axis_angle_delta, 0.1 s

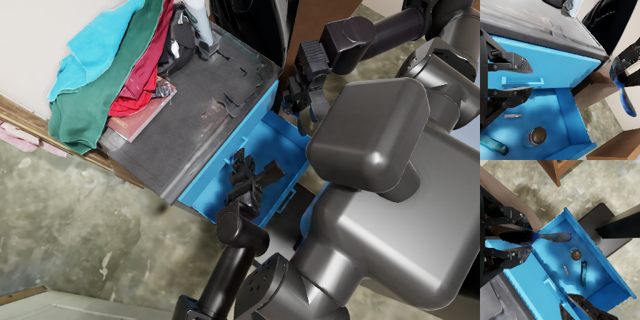R 243 -226 15, 0 0 -100, 61 79 0, 36. L 287 -21 -66, 46 -62 -64, -82 -1 -58, 30. Camera 135 201 835, 16 -21 -96, -79 -61 0

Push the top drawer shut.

right position: 0.0 0.0 0.0; gripper: 0.0
left position: -1.6 0.5 2.0; rotation: -0.42 0.29 -0.86 0.2; gripper: 3.0
